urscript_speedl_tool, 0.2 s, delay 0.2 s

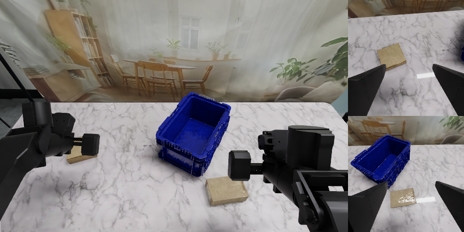R 214 425 262, 1 65 76, 100 1 -2, 86. L -312 515 371, 0 77 64, 100 4 -4, 81. Camera 707, 0 73 69, 100 0 0

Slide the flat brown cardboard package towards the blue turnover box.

speedl(in_tool([0.000, 0.000, 0.000, 0.00, 0.00, 0.00]), a=5) # right
rq_move(0) # right
speedl(in_tool([0.000, -0.020, 0.032, 0.00, -0.04, -0.01]), a=5) # left
rq_move(34) # left
